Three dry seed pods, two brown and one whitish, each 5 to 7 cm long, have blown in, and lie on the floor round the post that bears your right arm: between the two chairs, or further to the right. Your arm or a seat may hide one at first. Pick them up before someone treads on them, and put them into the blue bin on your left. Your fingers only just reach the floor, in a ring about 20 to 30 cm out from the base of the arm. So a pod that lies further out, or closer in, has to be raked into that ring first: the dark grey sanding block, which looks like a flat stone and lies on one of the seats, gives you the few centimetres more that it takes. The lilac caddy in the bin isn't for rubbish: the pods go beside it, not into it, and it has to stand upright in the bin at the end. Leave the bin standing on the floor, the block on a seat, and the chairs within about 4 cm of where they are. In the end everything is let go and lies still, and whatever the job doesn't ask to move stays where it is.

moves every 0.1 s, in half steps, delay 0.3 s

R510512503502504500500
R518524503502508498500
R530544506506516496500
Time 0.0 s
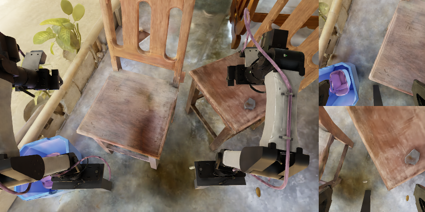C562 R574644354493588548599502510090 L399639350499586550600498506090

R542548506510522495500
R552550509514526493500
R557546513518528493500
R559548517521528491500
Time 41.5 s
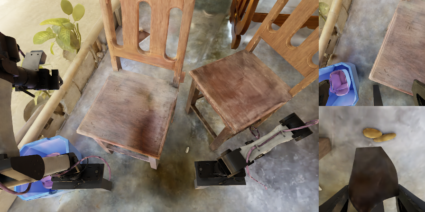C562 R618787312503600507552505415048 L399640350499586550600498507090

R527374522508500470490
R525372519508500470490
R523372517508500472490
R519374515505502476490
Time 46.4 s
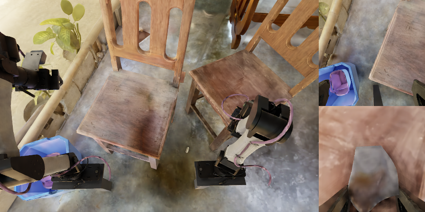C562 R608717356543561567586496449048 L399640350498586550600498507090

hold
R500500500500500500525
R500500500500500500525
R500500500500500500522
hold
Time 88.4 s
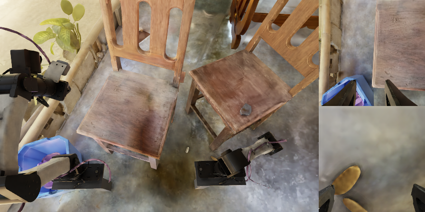C562 R606832303489599493410487459084 L411648350505583555596511474031

R617408553511490479500
R594370543509476486500
R576386534507478488500
R578380536509470488500
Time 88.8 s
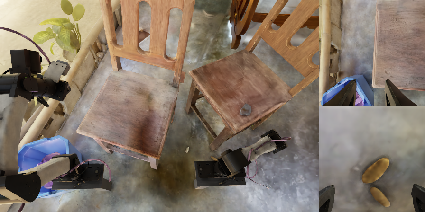C562 R618826309497600497410496457084 L411648350505583555596511474031

R568374532509464488500
R557344527506456492500
R562332530506452492500
R568380532509464488500
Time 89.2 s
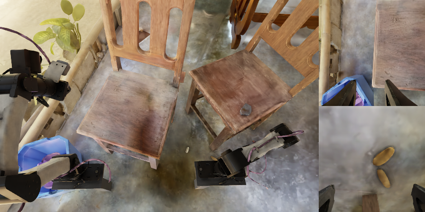C562 R621811311497600498415496447084 L411648350505583555596511474031

R563380528509462490500
R545372521506460494500
R533344516504454498500
R547328523506452494500
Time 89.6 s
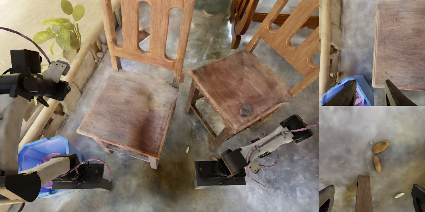C562 R626790314498600500429498430084 L411648350505583555596511474031

R553328525508450494500
R545330521506448496500
R529330514504448500500
R518330509504448502500
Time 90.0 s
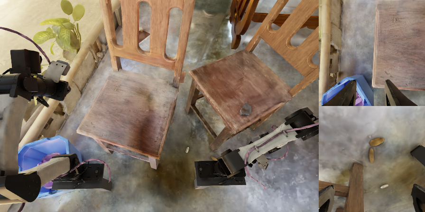C562 R626770314496600500444497417084 L411648350505583555596511474031

R514328507502448502500
R515330511504448502500
R519328517504446500500
R513342527506444498500
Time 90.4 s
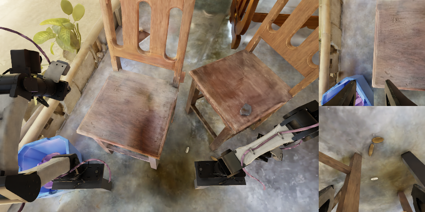C562 R630744316495600501468499405084 L411648350505583555596511474031

R502356536506442498500
R489376547506440496500
R487388555506440494500
R486400563509440490500
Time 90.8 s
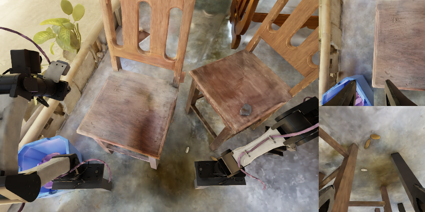C562 R631724319493600501493501400084 L411648350505583555596511474031

R488404567511442487500
R488412571513444485500
R486418573515444485500
R486424575515444485500
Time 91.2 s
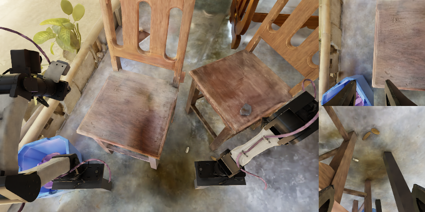C562 R626713327490599499524502403084 L411648350505583555596511474031

R484430577515444485500
R481434581517444485500
R479440583517446485500
R480446579517448485500
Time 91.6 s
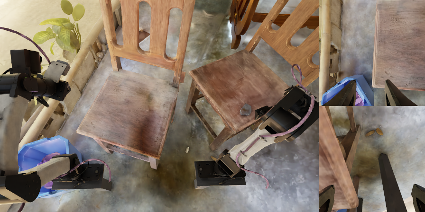C562 R620708337490599499551504414084 L411648350505583555596511474031

R480454571517454487500
R485460561515462489500
R497462546515476489500
R502466542515480491500
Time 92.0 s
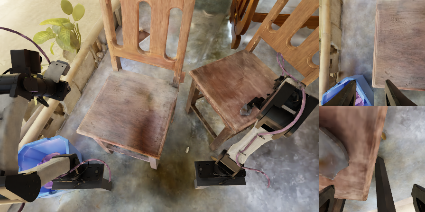C562 R614706345491600499570505429084 L411648350505583555596511474031

R502470540513482491500
R500470542513482491500
R498470542513482491500
R500470540513484491500
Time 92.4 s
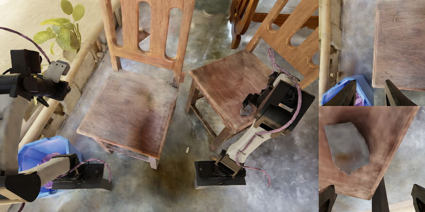C562 R611705349492600499580506440084 L411648350505583555596511474031

R502470538515486491500
R500472540514486493500
R502470538514488493500
R504470536514492493500
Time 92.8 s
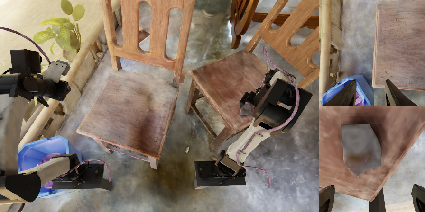C562 R608705351492600498585506447084 L411648350505583555596511474031

R508468533514494493500
R510468531515496491500
R510468529514498493500
R510468529514498493500
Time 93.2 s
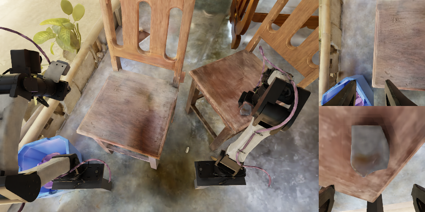C562 R607705353492600498587506451084 L411648350505583555596511474031

R509470525512498493500
R505476518510500495500
R503482512508500494500
R504484508508500496500
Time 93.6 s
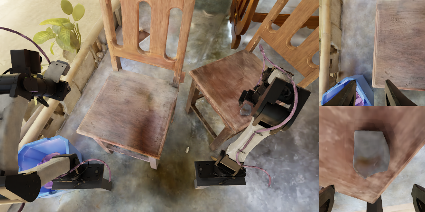C562 R608704354493600500587506452084 L411648350505583555596511474031

R504490506506502498500
R502496502
hold
hold
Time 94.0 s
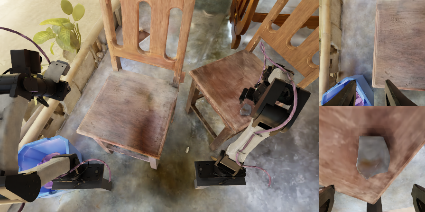C562 R608702356495600503588506452084 L411648350505583555596511474031

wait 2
R506504508510500493496
R511504517521500485500
R513502521531500478500
R517500525540500474500
R517498525546500471500
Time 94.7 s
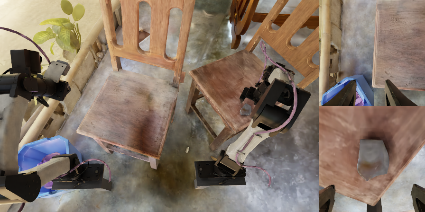C562 R609702357497600507588506453082 L411648350505583555596511474031

R515500525548500469500
R513498523550500469500
R515494525550500467500
R515490527552500467500
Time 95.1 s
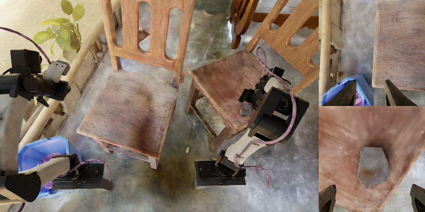C562 R609702357508597523588504453081 L411648350505583555596511474031

R517486527554500465500
R516482529554500465500
R516476529556500465500
R518468531556500463500
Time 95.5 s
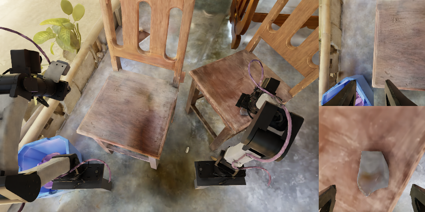C562 R608704356521586546589502454081 L411648350505583555596511474031

R518462531558500463500
R518454531560500461500
R516446531560502461500
R516432531562502461500
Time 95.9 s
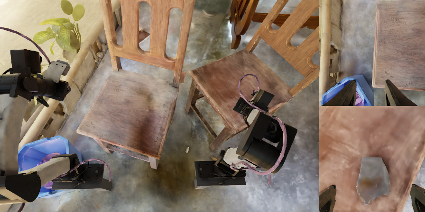C562 R608705356532571563589500455081 L411648350505583555596511474031

R516424529560502461500
R515438521554502467500
R511450513546502473500
R504486504529502482500
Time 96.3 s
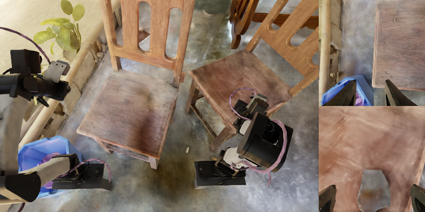C562 R609702358540550577589498455081 L411648350505583555596511474031

R502512500515502491500
R502506500510502493500
R502514500506502494500
R500518498506502496500
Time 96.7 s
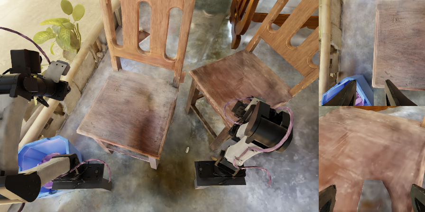C562 R610704359543539581589497454081 L411648350505583555596511474031

R498532494502502498500
R498516496
R500504498504502496500
R500500498504502496500
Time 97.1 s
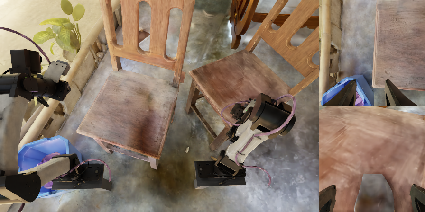C562 R609709359543540581589497454081 L411648350505583555596511474031

R498512494500502498500
R496518492498502500500
R498516494498502500500
R498512496
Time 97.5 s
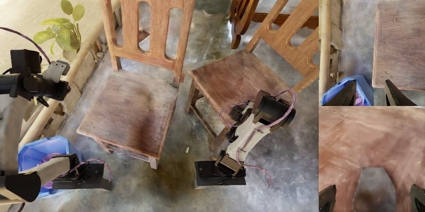C562 R609712358543541581589497454081 L411648350505583555596511474031

R500512496500502500500
R500510496
hold
hold
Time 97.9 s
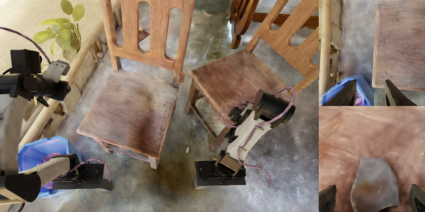C562 R609716357542544579589497454081 L411648350505583555596511474031

R502496500
R502494500
R500496498502502498460
R500496498500502498460
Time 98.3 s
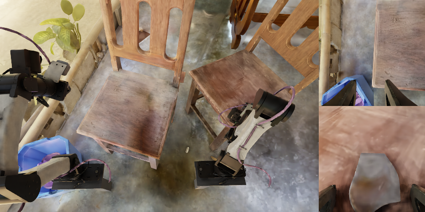C562 R609717357542545579589497454081 L411648350505583555596511474031

R500500498500500500460
R498502498498500500460
R498502498498500500460
R498502498500500500460
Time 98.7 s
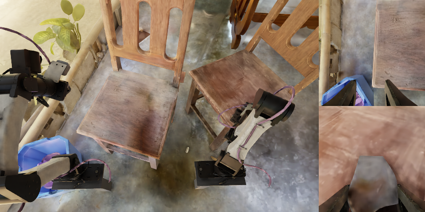C562 R609716357543543579589497454049 L411648350505583555596511474031

hold
hold
hold
hold
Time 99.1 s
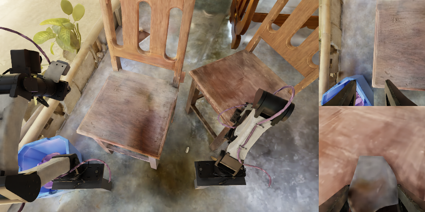C562 R609716357543543579589497454049 L411648350505583555596511474031

R500484498
R500466498
R509444486500506502490
R519434477500510504490
R531456450493520510490
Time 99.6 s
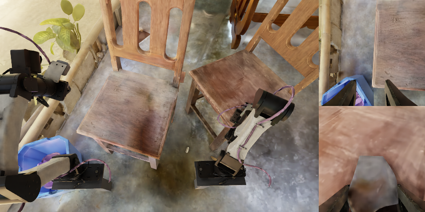C562 R609715357543543579589497454049 L411648350505583555596511474031

R538490428487526517490
R537518412483532525490
R535526408482532529490
R529530409482532533490
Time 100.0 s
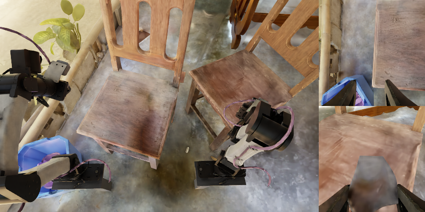C562 R613700356549535580586497449049 L411648350505583555596511474031

R527534409482534535490
R519550415478532543490
R516556423477530545490
R512562435477528547490
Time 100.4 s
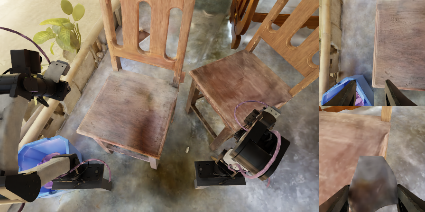C562 R621699342560543567575501433049 L411648350505583555596511474031

R505566444477524549490
R501574450479522551490
R499576452481522551490
R494576456483522549490
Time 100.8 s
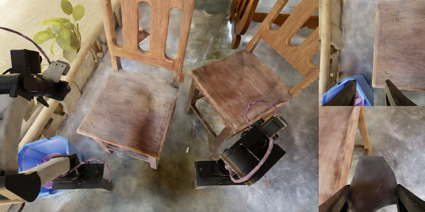C562 R625709329559565549560506420049 L411648350505583555596511474031

R492576459485520545490
R490574465490520541490
R490574467492520540490
R489574473492520538490
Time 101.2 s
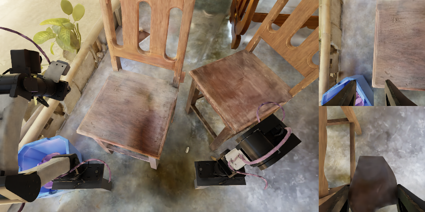C562 R625722322545583533548509413049 L411648350505583555596511474031

R489574477494518536490
R489574481496518532490
R487574481496518530490
R487576485499516526490
